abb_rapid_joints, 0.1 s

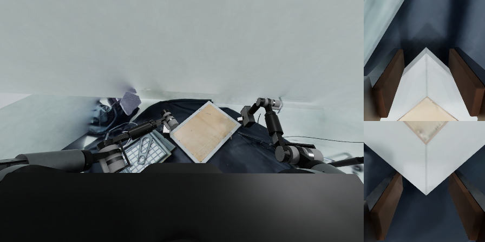R joints 133 -78 -89 -41 8 85 -98, 631 -487 32, 0 0 -100, 100 -4 0, 36. L joints -113 -108 147 -53 -11 81 -144, 543 102 30, -1 1 -100, 100 -3 -1, 34. Torso joints 76. Base. Camera 136 1 929, 51 0 -86, 0 -100 0
T_ROB_R: MoveAbsJ [132.6,-77.8,-88.6,-41.5,8.0,84.7,-97.9], vmax, fine, tool0;
T_ROB_R: g_MoveTo 35.6;
T_ROB_L: MoveAbsJ [-113.4,-107.5,146.9,-53.2,-10.6,81.2,-144.3], vmax, fine, tool0;
T_ROB_L: g_MoveTo 33.9;
Set_torso [75.6];
Set_base [0.0,0.0,0.0];

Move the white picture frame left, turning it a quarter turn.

T_ROB_R: MoveAbsJ [132.7,-77.9,-88.6,-41.1,8.1,84.4,-98.0], vmax, fine, tool0;
T_ROB_R: g_MoveTo 31.1;
T_ROB_L: MoveAbsJ [-113.4,-107.8,146.8,-52.6,-10.5,80.7,-144.3], vmax, fine, tool0;
T_ROB_L: g_MoveTo 28.6;
